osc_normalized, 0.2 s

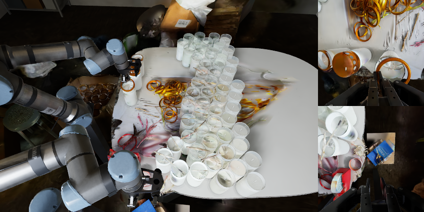R 362 -283 262, 0 0 -100, -20 -98 0, 28. L 338 360 200, 6 27 -96, -20 -94 -28, 8. Camera 428 -445 1040, 7 57 -82, 99 -12 0

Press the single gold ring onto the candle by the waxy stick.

[0.000, 0.000, 0.000, 0.000, 0.000, 0.000, 0.35, 0.002, 0.015, -0.018, 0.000, 0.000, 0.000, 1.00]
